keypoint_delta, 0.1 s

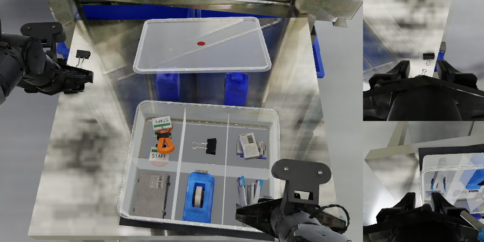R 137 607 173, 2 84 54, -99 -5 13, 28. L -281 614 432, -5 93 36, -100 -4 -4, 49. Camera 705, -5 87 49, 100 5 0

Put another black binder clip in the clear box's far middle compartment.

R500501505508494505508499505 L478509549501503500510498504
